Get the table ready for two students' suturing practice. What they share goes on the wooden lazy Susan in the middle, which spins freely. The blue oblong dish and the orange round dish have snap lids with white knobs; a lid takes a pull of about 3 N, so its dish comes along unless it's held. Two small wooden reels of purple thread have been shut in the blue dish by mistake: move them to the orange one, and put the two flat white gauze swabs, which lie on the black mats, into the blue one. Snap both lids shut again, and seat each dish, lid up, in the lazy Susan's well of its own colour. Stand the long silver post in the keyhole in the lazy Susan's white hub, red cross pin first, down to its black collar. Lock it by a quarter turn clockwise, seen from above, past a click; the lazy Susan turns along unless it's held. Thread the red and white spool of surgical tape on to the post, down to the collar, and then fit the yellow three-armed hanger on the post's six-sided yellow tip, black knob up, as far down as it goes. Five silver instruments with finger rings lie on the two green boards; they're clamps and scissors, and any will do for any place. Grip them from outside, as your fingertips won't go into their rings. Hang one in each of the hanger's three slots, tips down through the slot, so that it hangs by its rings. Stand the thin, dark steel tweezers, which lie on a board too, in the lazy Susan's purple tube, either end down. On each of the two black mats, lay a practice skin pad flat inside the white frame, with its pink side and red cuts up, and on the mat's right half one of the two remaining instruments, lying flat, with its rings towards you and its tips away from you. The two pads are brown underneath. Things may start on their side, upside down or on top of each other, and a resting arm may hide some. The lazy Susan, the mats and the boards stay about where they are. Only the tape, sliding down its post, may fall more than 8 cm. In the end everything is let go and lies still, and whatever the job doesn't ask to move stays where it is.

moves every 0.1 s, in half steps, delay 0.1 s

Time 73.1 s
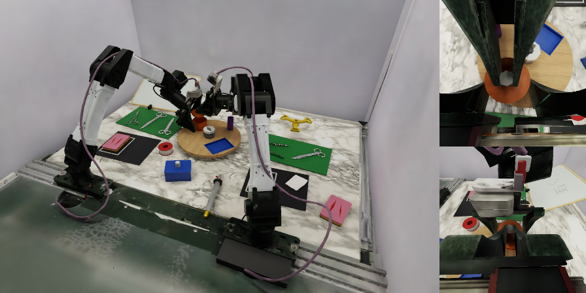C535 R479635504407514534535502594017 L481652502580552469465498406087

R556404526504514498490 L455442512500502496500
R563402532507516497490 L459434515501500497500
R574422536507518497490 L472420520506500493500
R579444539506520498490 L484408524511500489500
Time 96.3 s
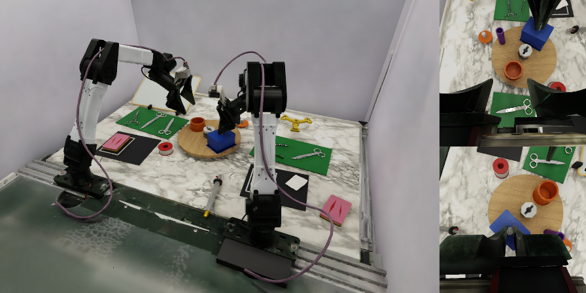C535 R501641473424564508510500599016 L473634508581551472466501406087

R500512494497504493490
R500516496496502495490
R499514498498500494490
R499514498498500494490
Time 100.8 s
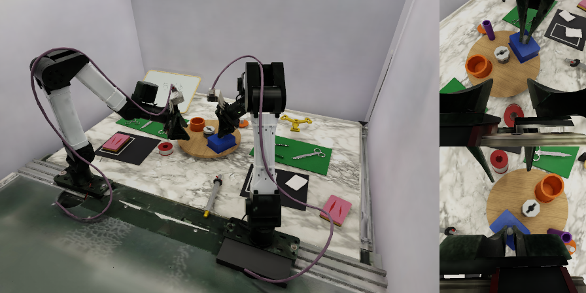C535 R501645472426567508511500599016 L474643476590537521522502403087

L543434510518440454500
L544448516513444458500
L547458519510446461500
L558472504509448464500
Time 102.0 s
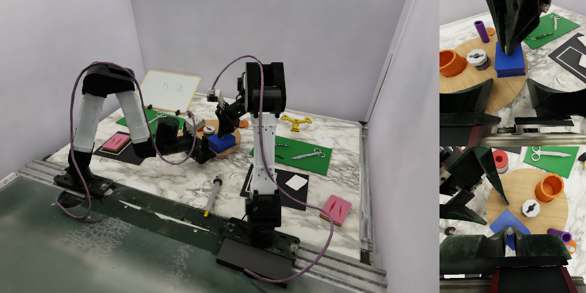C535 R501645472426567508511500599016 L493652464580522557557503418087

L542466528504490479500
L535470527503492481500
L529474527502492484500
L529476529502494484500
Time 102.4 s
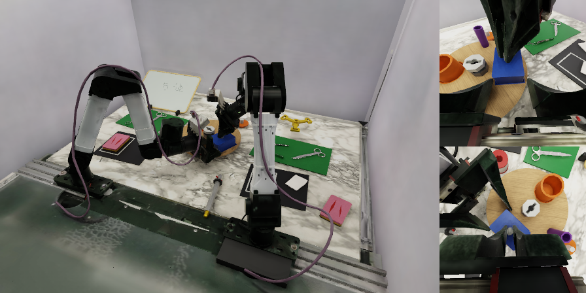C535 R501645472426567508511500599016 L497652466579518558559502419087

L524478527501494487500
L523480523501494487500
L518482523499494487500
L515484520500494489500
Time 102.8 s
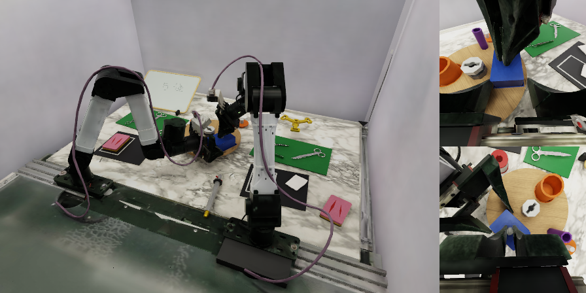C535 R501645472426567508511500599016 L499652467580517558559502419087

L510484520501494491500
L510484518501494493500
L510484518501494493500
L510486518500494494500
L510484518501494493500
L510484518501494493500
L509486516501494493500
L508486514500496494500
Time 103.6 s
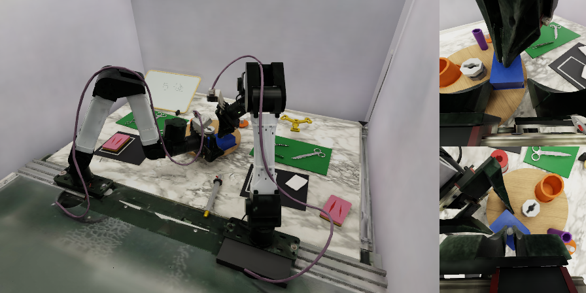C535 R501645472426567508511500599016 L500652467579516559559502419087

L504486509500496494500
L501486508500496494500
L500486506502496495500
L500488506502498495500
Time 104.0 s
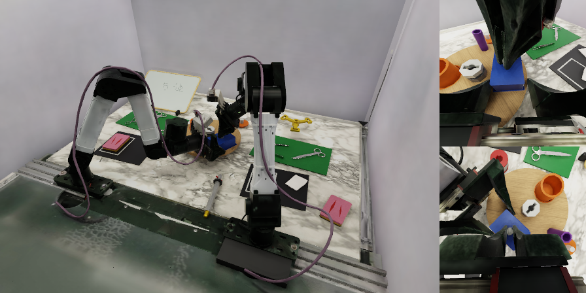C535 R501645472426567508511500599016 L500652468579516559560500420087

L502488504
L504488498
L505490496
L505492496
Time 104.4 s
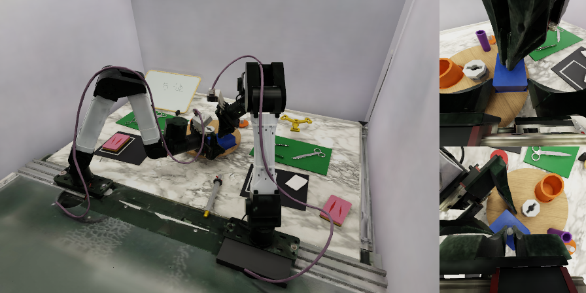C535 R501645472426567508511500599016 L500651469578515561561500421087

L503494497
L503496497
hold
hold
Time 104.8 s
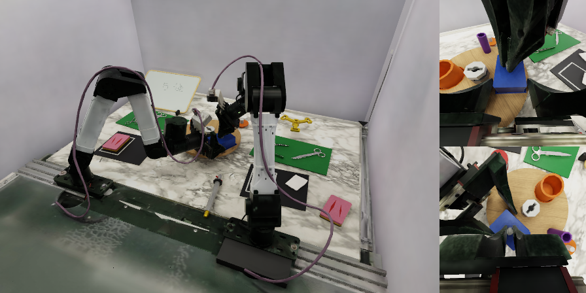C535 R501645472426567508511500599016 L500650469578514561561499421087

hold
L499500498500500500460
L499500498500500500460
L500502500500500500460
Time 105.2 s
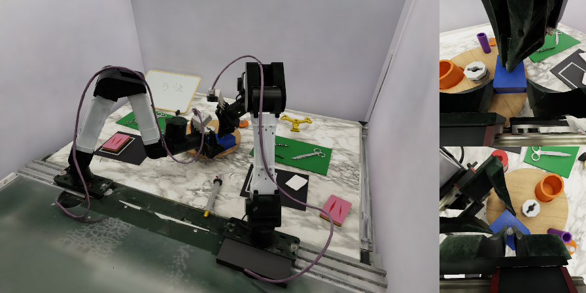C535 R501645472426567508511500599016 L500650469578514561561499421071

L498502501501500502460
L498502501501500502460
L500500500501500502460
hold
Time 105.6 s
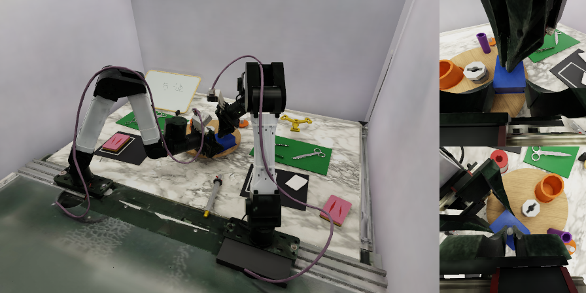C535 R501645472426567508511500599016 L500650469579514560561499421066

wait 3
R500498496500502500505 L498500501500500500505
R500496494498502501500
R500486494
R499478492
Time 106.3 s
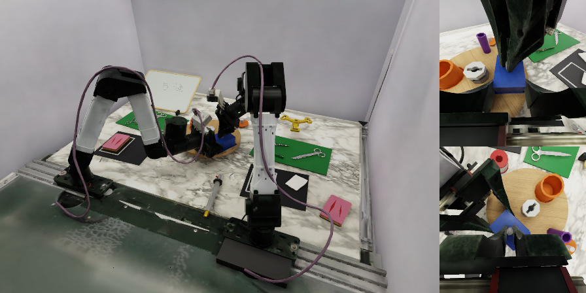C535 R501645472426567508511500599016 L500650469579514560561499421066

R500474494
R500468496501500502500
R501462497
R499462498
R499460498503502503500
R498462501 L498504501
R497468499 L498506501
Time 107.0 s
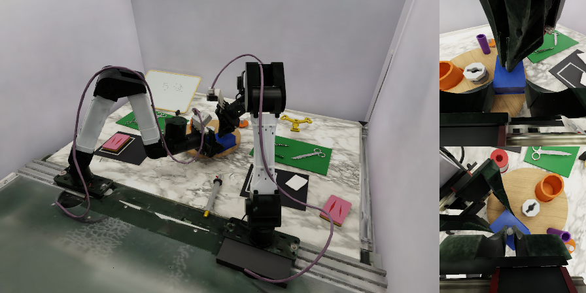C535 R501644472427568508511501599016 L501650469579513560561499420066

R497472499 L497506499
R497472499 L498506501
R498472501 L498506501
R497472499 L498504501
R497472499 L497504499
R498472501 L497504499
R497472499 L498504501
R497472499 L496504502
R497474499 L498504501
R497476499 L498506501
R495480498 L497508499
R495494498 L497506499
R494512496493500503500
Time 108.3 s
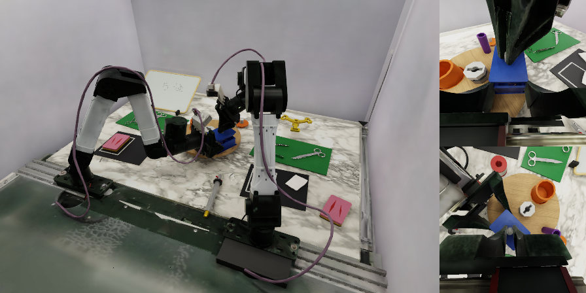C535 R501639473427567511511496599016 L500650469579514560561500421066

R497522497490500502500
R497522497491498504500
R497520499493498503500
R497518503
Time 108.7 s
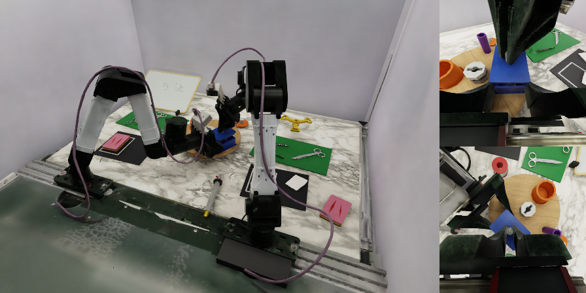C535 R501639472426567510512498599016 L500650469579514560561500421066

R498508505
R499504503
hold
hold
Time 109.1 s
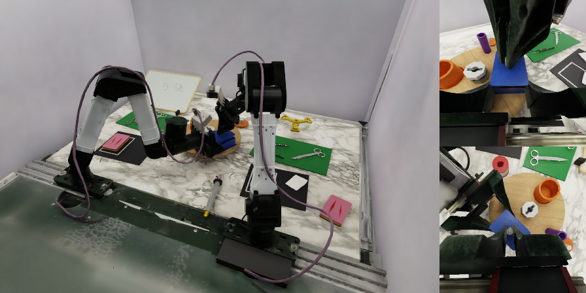C535 R500641472425566508512501599016 L500650469579514560561500421066

R503496503
R503496501
R503496501
R501498502
hold
